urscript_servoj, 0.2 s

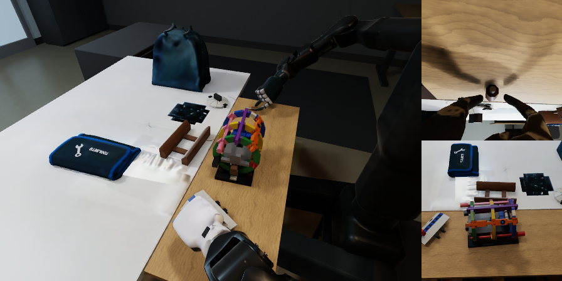R joints -53 -63 86 21 -86 -6 -52, 458 -297 17, 69 17 -71, -24 97 0, 27, tips 9 92 176, 9 139 189, -6 89 119, -24 94 123, -44 99 121. L joints -24 62 -21 6 6 -19 -29, 422 309 82, -5 -46 -88, 88 -43 18, 28, tips -14 100 176, -12 152 179, 3 103 116, 23 104 115, 41 111 118. Camera 312 608 570, 28 -72 -63, -93 -36 0
servoj([-0.9304, -1.0985, 1.4975, 0.3739, -1.4952, -0.1104, -0.9106]) # right
rq_move(172) # right
set_thumb([0.009, 0.092, 0.176]) # right
set_index([0.009, 0.139, 0.189]) # right
set_middle([-0.006, 0.089, 0.119]) # right
set_ring([-0.024, 0.094, 0.123]) # right
set_little([-0.044, 0.099, 0.121]) # right
servoj([-0.4238, 1.0791, -0.3706, 0.1039, 0.1018, -0.3364, -0.5098]) # left
rq_move(174) # left
set_thumb([-0.014, 0.100, 0.176]) # left
set_index([-0.012, 0.152, 0.179]) # left
set_middle([0.003, 0.103, 0.116]) # left
set_ring([0.023, 0.104, 0.115]) # left
set_little([0.041, 0.111, 0.118]) # left

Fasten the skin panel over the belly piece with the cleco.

servoj([-0.9297, -1.0780, 1.4999, 0.4083, -1.4966, -0.1133, -0.9293]) # right
rq_move(159) # right
set_index([0.009, 0.138, 0.189]) # right
rq_move(183) # left
